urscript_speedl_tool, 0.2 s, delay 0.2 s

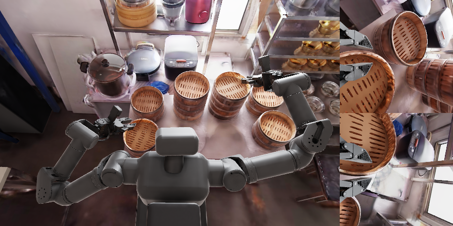R 447 907 760, -26 71 65, 93 0 36, 36. L -225 1029 531, 52 70 50, 71 -2 -71, 35. Camera 1162, 0 86 50, 100 0 0

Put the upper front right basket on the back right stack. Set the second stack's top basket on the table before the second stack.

speedl(in_tool([-0.069, 0.068, -0.118, -0.15, 0.00, 0.15]), a=5) # right
rq_move(170) # right
speedl(in_tool([0.173, 0.012, 0.037, 0.02, 0.01, -0.01]), a=5) # left
rq_move(170) # left
